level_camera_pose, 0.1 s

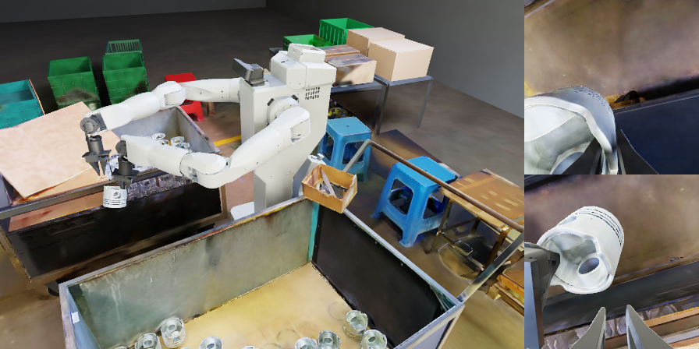R -687 824 1216, 6 96 -26, -98 1 -22, 17. L -598 909 1202, -16 97 -16, 98 17 10, 12. Base. Camera 1428, 0 56 83, 100 0 0
R328706554506596474402501478017 L351727550484597484598517510012 B500500500

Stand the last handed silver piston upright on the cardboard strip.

R328706554507596474402501478016 L349725550482597484598519510000
